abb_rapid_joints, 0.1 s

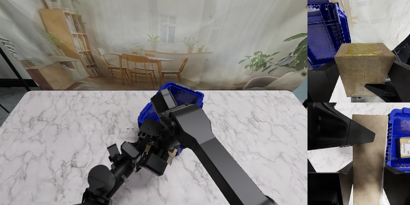R joints 26 106 105 -70 -5 -38, 366 -25 195, 25 23 -94, 89 -44 13, 34. L joints -21 101 29 77 17 -84, 388 19 183, 78 -62 9, -15 -5 99, 70. Camera 87 -10 707, 69 1 -73, 2 -100 0
T_ROB_R: MoveAbsJ [26.5,105.9,104.6,-69.8,-5.4,-37.8], vmax, fine, tool0;
T_ROB_R: g_MoveTo 33.6;
T_ROB_L: MoveAbsJ [-20.7,100.8,29.2,76.9,17.3,-84.0], vmax, fine, tool0;
T_ROB_L: g_MoveTo 69.6;

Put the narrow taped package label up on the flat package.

T_ROB_R: g_MoveTo 24.8;
T_ROB_L: g_MoveTo 86.0;
